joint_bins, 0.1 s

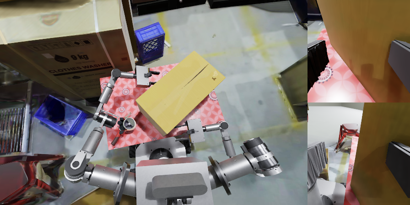R joints 86 -96 -80 -108 90 86 -89, 163 -88 170, -8 98 -19, 98 11 16, 72. L joints 23 93 -87 -42 -81 68 66, 552 4 193, 1 -94 -34, -100 -2 3, 72. Camera 103 65 1116, 28 -2 -96, -7 -100 0

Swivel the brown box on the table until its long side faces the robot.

129 127 128 128 127 128 129 254 127 128 128 129 128 128 128 255
